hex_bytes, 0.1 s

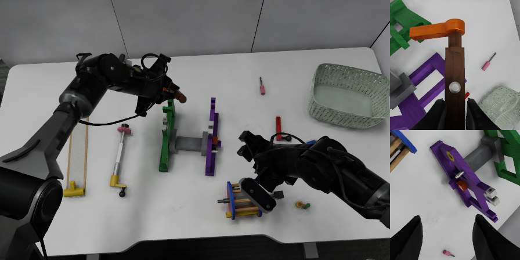R 106 656 246, -36 86 36, -71 -50 49, 41. L -69 665 423, 52 79 31, 44 -57 70, 16. Camera 861, -2 90 43, 100 2 0

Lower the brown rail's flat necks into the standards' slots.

7BC84F80181276A6BB99D7198457B37837336ECFFF
